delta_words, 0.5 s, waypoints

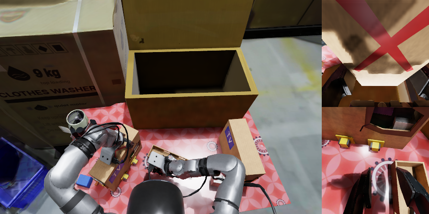R -48 846 267, -71 63 33, 36 -10 93, 40. L -153 741 324, 17 93 33, -88 0 47, 72. Camera 899, 0 83 55, 100 0 0

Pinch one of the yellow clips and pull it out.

R left 37 down 11 away 1 tipnear 5 cw 8 tipleft 3 close 1 L tipaway 0 close 41
